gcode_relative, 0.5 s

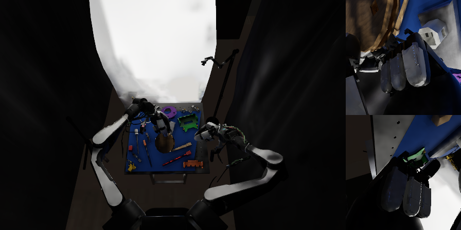R 406 -166 94, 15 99 -7, -75 16 64, 28, tips 47 100 66, 49 46 72, 27 75 4, 40 74 -11, 54 71 -26. L 387 3 152, -63 -78 2, 42 -36 -83, 15, tips 31 -95 69, 28 -55 72, 13 -73 13, 26 -76 -3, 41 -77 -15. Camera -139 -24 1206, 53 0 -85, 0 -100 0

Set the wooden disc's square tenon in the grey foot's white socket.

T1 G91 G1 X-18.3 Y31.0 Z26.4 A6.8 B16.0 C-4.1 S25.5
T2 G91 G1 X21.3 Y-2.2 Z8.5 A-0.7 B7.3 C18.5 S0.0
